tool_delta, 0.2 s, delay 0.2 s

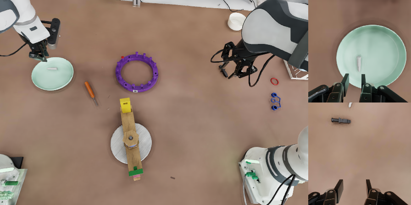R 341 496 355, 0 100 0, 51 0 -86, 47. L -420 612 457, -15 99 0, 6 1 -100, 27. Camera 706, 10 92 39, 99 -10 0

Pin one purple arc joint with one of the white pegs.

R500500500500500500499 L499504510499499500499
